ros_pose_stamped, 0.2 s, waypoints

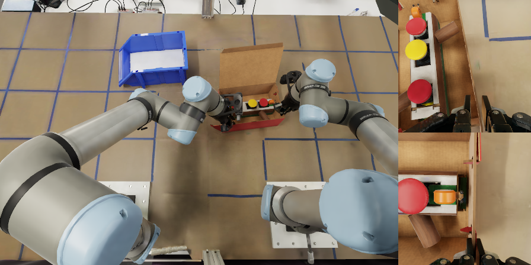R 402 -313 93, -1 0 -100, 14 -99 0, 6. L 348 -89 132, 2 -48 -88, -100 4 -4, 16. Camera 28 52 959, 31 -1 -95, 0 -100 1
right_pose: {position: {x: 0.4018, y: -0.3132, z: 0.0931}, orientation: {x: -0.997, y: -0.071, z: 0.003, w: 0.001}}
right_gripper: {position: 0.0060}
left_pose: {position: {x: 0.3482, y: -0.0890, z: 0.1318}, orientation: {x: 0.668, y: -0.702, z: 0.186, w: 0.162}}
left_gripper: {position: 0.0159}

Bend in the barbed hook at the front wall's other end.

right_pose: {position: {x: 0.4013, y: -0.3135, z: 0.0932}, orientation: {x: -0.998, y: -0.065, z: 0.003, w: 0.001}}
right_gripper: {position: 0.0000}
left_pose: {position: {x: 0.3479, y: -0.0760, z: 0.1360}, orientation: {x: 0.511, y: -0.832, z: 0.187, w: 0.108}}
left_gripper: {position: 0.0162}
